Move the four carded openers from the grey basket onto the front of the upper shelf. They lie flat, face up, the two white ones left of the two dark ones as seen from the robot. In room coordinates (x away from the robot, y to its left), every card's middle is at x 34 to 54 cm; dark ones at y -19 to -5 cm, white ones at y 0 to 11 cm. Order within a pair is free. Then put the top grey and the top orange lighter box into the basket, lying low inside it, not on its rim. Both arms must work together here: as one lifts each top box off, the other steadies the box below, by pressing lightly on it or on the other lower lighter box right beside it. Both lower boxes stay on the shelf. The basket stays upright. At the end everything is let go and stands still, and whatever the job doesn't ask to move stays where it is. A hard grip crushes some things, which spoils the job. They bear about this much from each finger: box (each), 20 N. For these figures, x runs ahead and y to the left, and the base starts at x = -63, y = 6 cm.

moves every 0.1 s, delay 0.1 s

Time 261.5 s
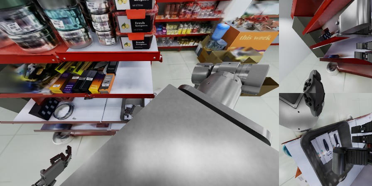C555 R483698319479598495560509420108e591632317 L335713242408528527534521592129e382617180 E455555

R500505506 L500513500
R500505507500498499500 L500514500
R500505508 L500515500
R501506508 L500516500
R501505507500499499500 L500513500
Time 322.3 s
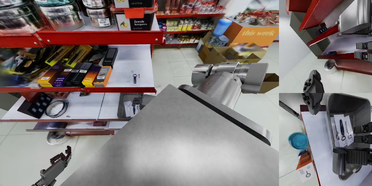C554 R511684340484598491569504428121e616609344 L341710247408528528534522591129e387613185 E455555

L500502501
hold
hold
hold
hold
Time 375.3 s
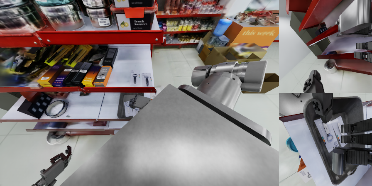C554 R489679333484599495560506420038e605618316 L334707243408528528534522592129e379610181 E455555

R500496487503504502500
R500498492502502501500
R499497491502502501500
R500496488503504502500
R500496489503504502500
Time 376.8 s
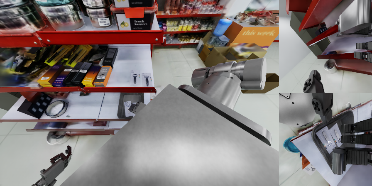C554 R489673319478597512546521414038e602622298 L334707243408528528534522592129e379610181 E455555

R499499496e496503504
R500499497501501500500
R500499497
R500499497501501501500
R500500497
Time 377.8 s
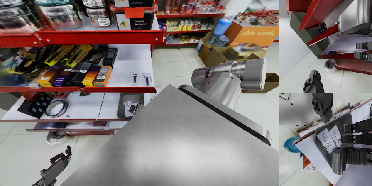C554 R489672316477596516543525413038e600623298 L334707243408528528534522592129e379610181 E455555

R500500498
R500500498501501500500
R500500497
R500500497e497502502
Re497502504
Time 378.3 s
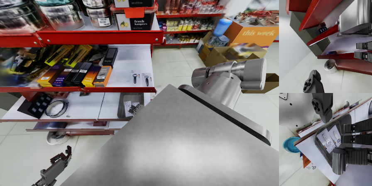C554 R489672314476596517542526413038e599623296 L334707243408528528534522592129e379610181 E455555

hold
hold
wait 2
R500502505499499500500
R500504511498497499500
R501504514498496498500
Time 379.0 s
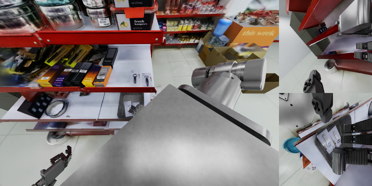C554 R489672315476596516543525413038e599623299 L334707243408528528534522592129e379610181 E455555

R501504513497496498500
R501504513497496498500
R501505513497496498500
R500503508
R500503508499498499500
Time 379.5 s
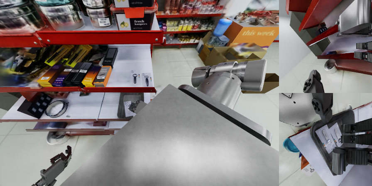C554 R489674322478597509550519415038e602621309 L334707243408528528534522592129e379610181 E455555

R500504512498496498500
R501504513497496498500
R501504513497496498500
R501505514497496498500
R501504514497496499500
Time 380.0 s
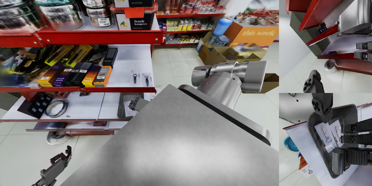C554 R489676328481598503556513418038e603619318 L334707243408528528534522592129e379610181 E455555

R501503508
R500504508500498498500
R499505511499497498500
R500506512498497498500
R501507513498497497500
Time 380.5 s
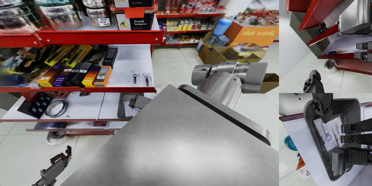C554 R489678334483599498561509421038e603617326 L334707243408528528534522592129e379610181 E455555

R500507513498497497500
R500506513499498498500
R500506513499498498500
R500507513498497498500
R500506513498497498500
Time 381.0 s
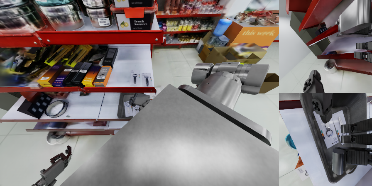C554 R489681341488599494565503424038e601614335 L334707243408528528534522592129e379610181 E455555

R500506513499497497500
R500506513499497497500
R500506513499497498500
R500506513499497498500
R500506513499497498500
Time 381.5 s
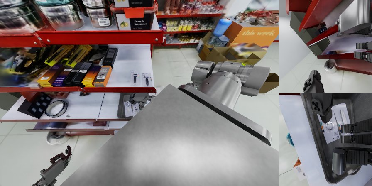C554 R489684348493599490569498427038e599610343 L334707243408528528534522592129e379610181 E455555

R500506513499497498500
R500506513499497497500
R500506513499497495500
R500506513499497494500
R499506513500498494500
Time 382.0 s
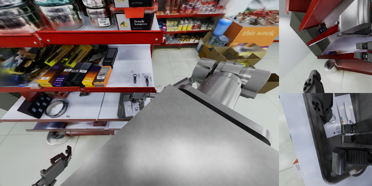C554 R489687355500599487572491431038e594606351 L334707243408528528534522592129e379610180 E455555

R499504509500499496500
R500503508500498496500
R500505511500497494500
R499506513499497493500
R499504509500498496500
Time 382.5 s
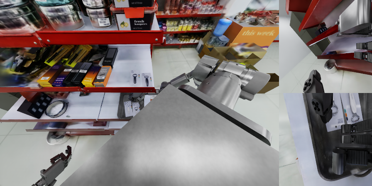C554 R489690360511598486574483434038e590603356 L334707243408528528534522592129e379610180 E455555

R499507505502498496500
R499512502503496494500
R499509501502497496500e496506497
R499506499e500508493
R500508498
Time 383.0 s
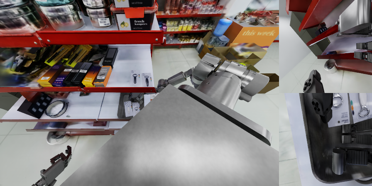C554 R489694363519598490575479437038e586603357 L334707243408528528534522592129e379610180 E455555

R500505495
R500502492
R500501490
R500501490
R501501490
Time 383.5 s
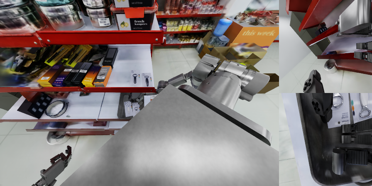C554 R488695361519598492575481437038e587605355 L334707243408528528534522592129e379610180 E455555

R500501489
R500502487
R500502488
R500500500500500500500
R500500500500500500500
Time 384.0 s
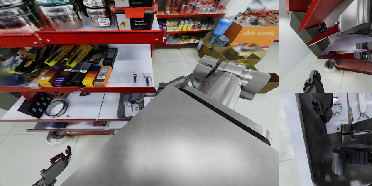C554 R488695357518598490575480437038e589607352 L334707243408528528534522592129e379610180 E455555

R503504500
R501502499
Re499499501
hold
hold
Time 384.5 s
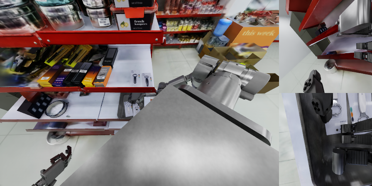C554 R488695357518598491575480437038e589606353 L334707243408528528534522592129e379610180 E455555

hold
R501497502
R503493503499499499500
R502495508
R500498514
R500499514
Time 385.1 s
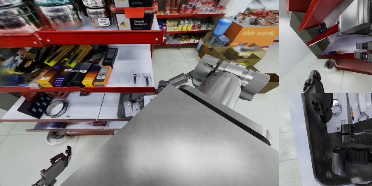C554 R489693359520597490575478438038e588604356 L334707243408528528534522592129e379610180 E455555

R500499513
R500499509
R500501508
R500504507
R500504507
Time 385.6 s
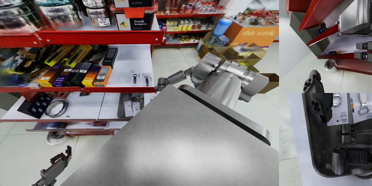C554 R489693365520597490575478438038e586601359 L334707243408528528534522592129e379610180 E455555

R499505503
R499506501
R499505500
R500503498
R500501496
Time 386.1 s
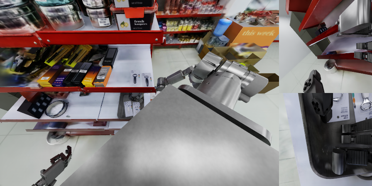C554 R489695367519598490576479438038e584601360 L334707243408528528534522592129e379610180 E455555

R500501495
R500501495
R500501495
R500501495e504505494
R500501496e504504495
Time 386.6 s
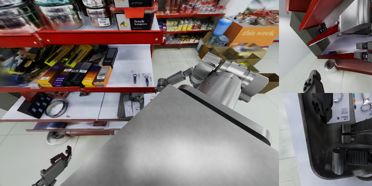C554 R489695365519598492576480438038e585602359 L334707243408528528534522592129e379610180 E455555

R501501496
R501501497
R500501497
R500501497
R500501496
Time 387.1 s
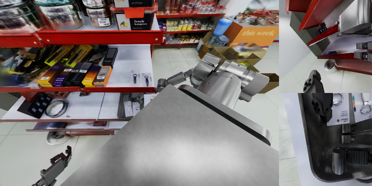C554 R489695364519598492576480438038e586603357 L334707243408528528534522592129e379610180 E455555

R500501497
R500501497
R500500497
R501501497
R500501497
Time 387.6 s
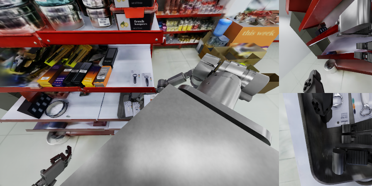C554 R489695363519598491576480438038e586604356 L334707243408528528534522592129e379610180 E455555

R500501497
R500501496
R500501497
R500501498
hold
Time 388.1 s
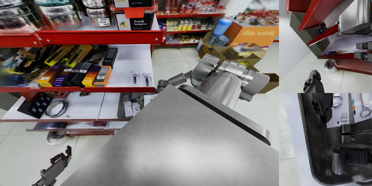C554 R489695362519598492576480438038e587604356 L334707243408528528534522592129e379610180 E455555

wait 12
R501501498
R501501496
R500501496
R500502496
R500502497
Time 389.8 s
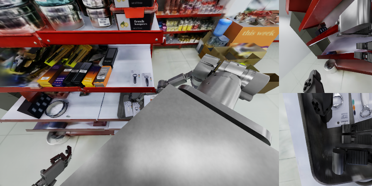C554 R489695362519598493576481438038e587605355 L334707243408528528534522592129e379610180 E455555

R500501497
R501501496
R501501496
R500501495
R500501495
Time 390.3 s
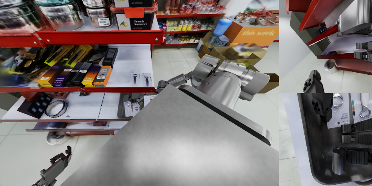C554 R488695361519598493576481437039e588605354 L334707243408528528534522592129e379610180 E455555

R501502496
hold
hold
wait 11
R501501495
R501501491
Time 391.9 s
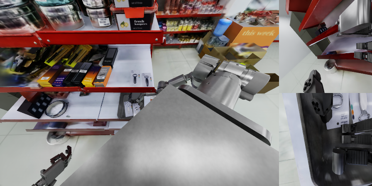C554 R488695359519598491576480438038e588606353 L334707242408528528534522592129e379610180 E455555

R500501489
R500502489
R501502491
R501501492
R501501492
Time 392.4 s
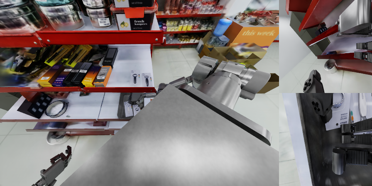C554 R488695354519598491576480438037e590609350 L334707243408528528534522592129e379610180 E455555

R500501492
R500502493
R501502493
R501501494
R501501496
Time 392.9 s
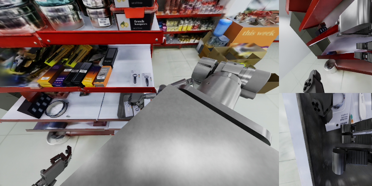C554 R488695352519598492576481437036e591611347 L334707243408528528534522592129e379610180 E455555

R501502496
R501502496
R501501496
R500501496
R500500500500500500500
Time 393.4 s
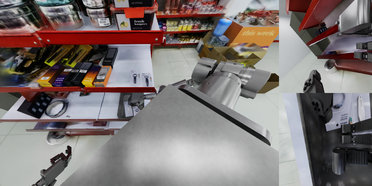C554 R488694351518598492575480437037e592611346 L334707243408528528534522592129e379610180 E455555

R500500500500500500500
R503506499
R501500505
R501501507
R500501505
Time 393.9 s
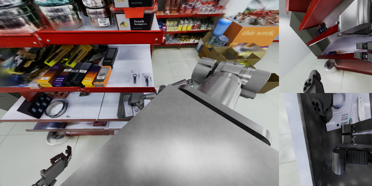C554 R488694351519598490575479438037e592611346 L334707243408528528534522592129e379610180 E455555

R500501502
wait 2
R500501499
R501502498499500500500
R501501497
R500500496
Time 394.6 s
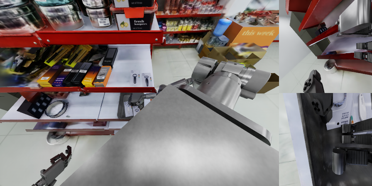C554 R488695351519598490575479438037e591610347 L334707243408528528534522592129e379610180 E455555

R500501496
R500501496
R500501496
R500501496
R500501497
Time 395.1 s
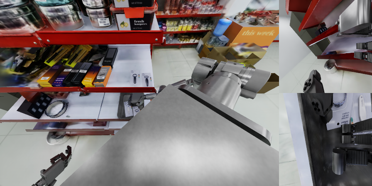C554 R488695350519598491575480438037e592611346 L334707243408528528534522592129e379610180 E455555

R500501498
R501501497
R501501497
R500501497
R500501497
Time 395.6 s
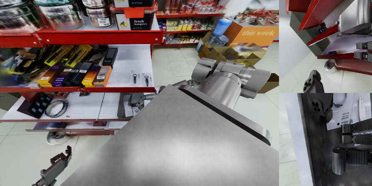C554 R488695349519598491575480438036e592612345 L334707243408528528534522592129e379610180 E455555

R500501496
R500501497
R501501497
R501501497
R500501498
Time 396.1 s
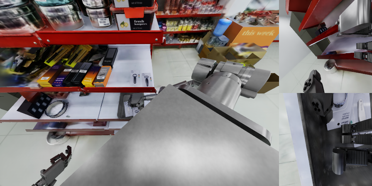C554 R488695348519598491575480438036e593612343 L334707243408528528534522592129e379610180 E455555

R500501498
R501501499
hold
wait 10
R500500500498499496500
R499500501497499492500
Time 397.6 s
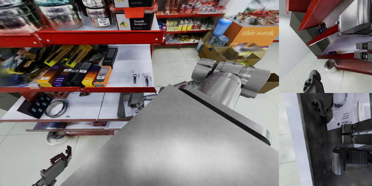C554 R488695347520597490575478438036e593613343 L334707243408528528534522592129e379610180 E455555

R499500499498499495500
R500500497499500498500
R501501498
R500501497
R500501498
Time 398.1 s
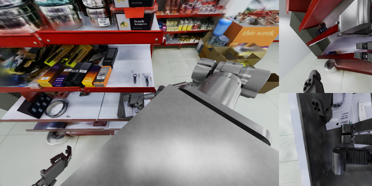C554 R488694347526596489574473439037e592615341 L334707243408528528534522592129e379610180 E455555

hold
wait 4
R501501501
R501500502
R500500503
R500500504
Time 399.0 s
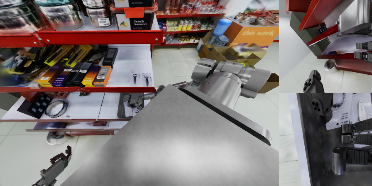C554 R488694347526596488574472439037e592614341 L334707243408528528534522592129e379610180 E455555

R501498505
R501498505
R501493502500503505500
R501488499500506510500
R502488498500508512500
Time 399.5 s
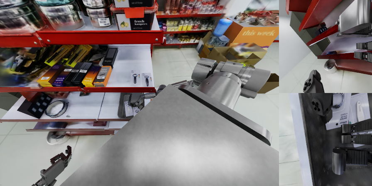C554 R489692348522597487574475437037e594613342 L334707243408528528534522592129e379610180 E455555

R503488498500508513500
R502490493500506509500
R501492490501504505500
R500492488501504505500
R500493488501504505500
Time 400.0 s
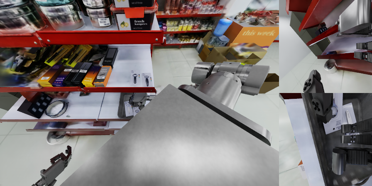C554 R490686345503599486569488429038e601614334 L334707243408528528534522592129e379610180 E455555

R500493489501503505500
R500493490501503505500
R501493489501504505500
R501492488501504505500
R500492488501504505500
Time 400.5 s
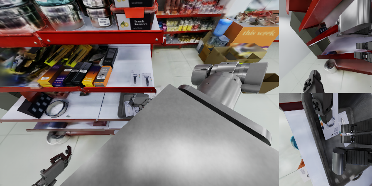C554 R490682339493599489565496424038e604616324 L334707243408528528534522592129e379610180 E455555

R500493490501504505500
R500495489502503503500
R500495488504504502500
R500495487504504503500
R500496486503504503500
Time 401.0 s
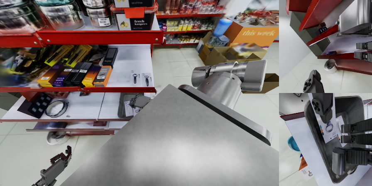C554 R490678334486599495559505420038e606618313 L334707243408528528534522592129e379610181 E455555

R500496487503504502500
R500497492502502501500
R500497492502503502500
R500497489503504502500
R500496489503504502500e497503492
